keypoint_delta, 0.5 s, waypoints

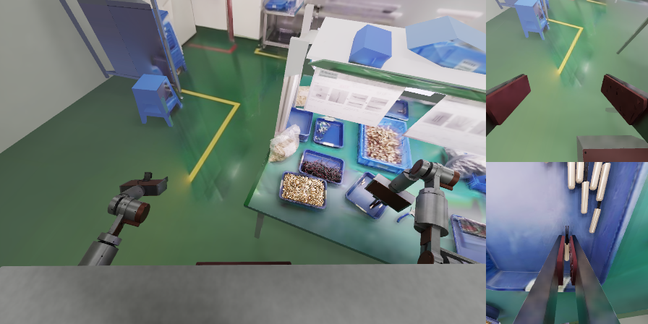R 603 868 387, -1 100 0, 67 1 -74, 5. L -406 808 485, 1 68 73, 100 -2 1, 84. Base. Camera 886, 0 81 59, 100 0 0

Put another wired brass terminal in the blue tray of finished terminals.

R500500500490500511510500489 L500500500500500500500500500 B500500500
